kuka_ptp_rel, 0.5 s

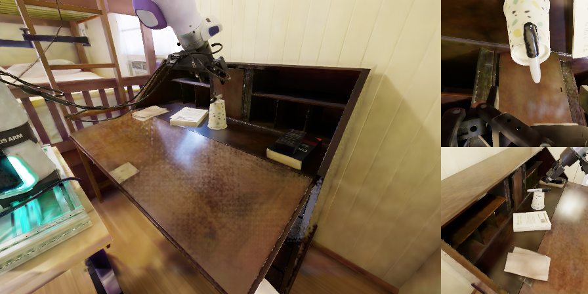R joints -3 2 -12 -135 72 161 -93, 583 -152 190, 61 14 -78, -23 97 0, 84. Camera 71 -657 294, 65 59 -47, 67 -74 1

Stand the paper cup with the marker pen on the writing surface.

END
